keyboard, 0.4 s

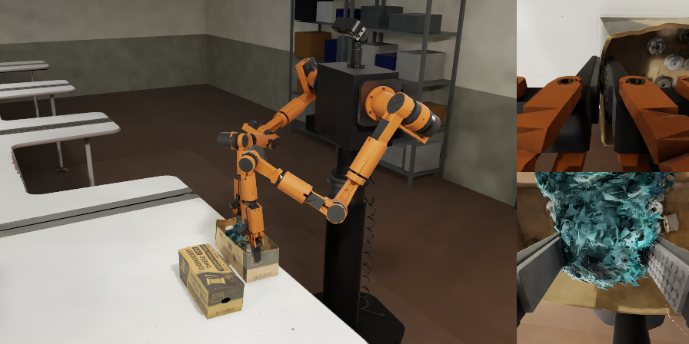R -51 830 1647, 0 98 -19, -44 17 88, 58. L -6 835 1491, 9 99 6, -44 -1 90, 3. Camera 926, 0 34 94, 100 0 0

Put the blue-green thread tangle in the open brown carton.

R> d1 f38 s1 x3 L> x2
